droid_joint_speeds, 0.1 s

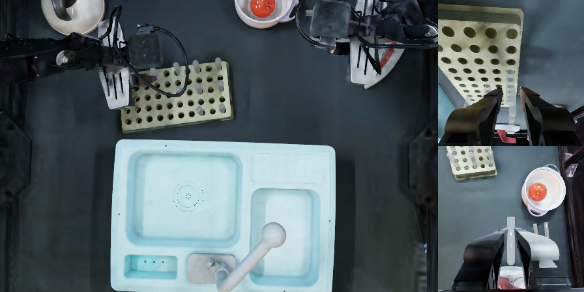R joints -43 -14 36 16 42 -48, 212 -174 158, 17 44 -88, 98 -9 15, 9. L joints 35 0 44 -38 21 58, 175 133 65, 7 -52 -85, 99 14 0, 19. Camera 3 1 875, 4 0 -100, 1 -100 0

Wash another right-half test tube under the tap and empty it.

[1.02, -0.83, 0.85, -0.38, -1.37, 1.03, 1.00, 0.00, 0.00, 0.00, -0.02, 0.00, 0.02, 0.68]
